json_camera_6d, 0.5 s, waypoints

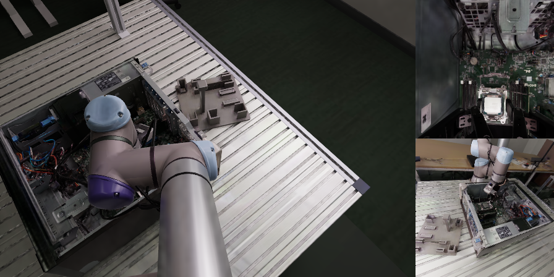R -186 109 786, -1 50 87, -62 -69 39, 45. Camera 824, 1 -49 -87
{"arm": {"position": [-0.186, 0.109, 0.786], "rotation": [-0.787, 0.529, -0.316, -0.616, -0.686, 0.387], "gripper": 0.045}}

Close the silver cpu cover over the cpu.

{"arm": {"position": [-0.218, 0.125, 0.763], "rotation": [-0.787, 0.530, -0.316, -0.617, -0.686, 0.386], "gripper": 0.045}}
